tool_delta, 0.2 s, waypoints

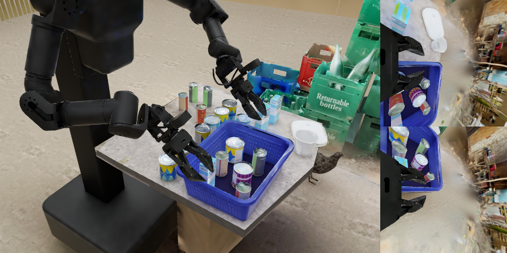R 56 694 736, 68 64 -36, -56 14 -82, 42. L 291 694 1073, 58 64 -51, -56 -14 -81, 53. Camera 865, 0 57 82, 100 0 0

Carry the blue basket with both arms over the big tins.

R497500500500499500501 L500500500500500500501
